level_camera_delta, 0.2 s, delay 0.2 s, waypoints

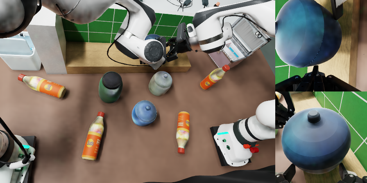R 292 669 624, -66 74 14, 21 0 98, 90. L 171 655 596, 6 75 66, 20 64 -74, 0. Camera 815, 21 86 46, 97 -23 0

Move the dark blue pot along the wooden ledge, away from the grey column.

R558495500500499502500 L577499512500507499499
